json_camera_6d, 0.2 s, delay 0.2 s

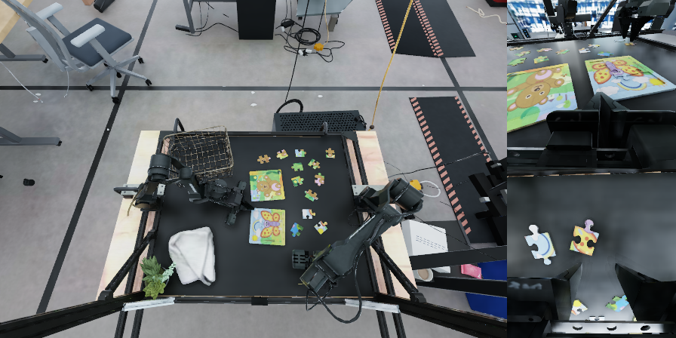R 233 351 798, 1 42 91, -100 -6 3, 51. L -9 172 907, 90 37 22, -27 88 -39, 0. Camera 910, 0 -42 -91
{"right": {"position": [0.233, 0.351, 0.798], "rotation": [-0.066, 0.907, -0.416, -0.998, -0.058, 0.033], "gripper": 0.051}, "left": {"position": [-0.009, 0.172, 0.907], "rotation": [0.342, -0.295, -0.892, -0.268, 0.879, -0.393], "gripper": 0.000}}

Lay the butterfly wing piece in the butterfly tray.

{"right": {"position": [0.260, 0.376, 0.799], "rotation": [-0.351, 0.850, -0.392, -0.936, -0.317, 0.152], "gripper": 0.052}, "left": {"position": [-0.010, 0.173, 0.909], "rotation": [0.354, -0.291, -0.889, -0.268, 0.879, -0.395], "gripper": 0.000}}
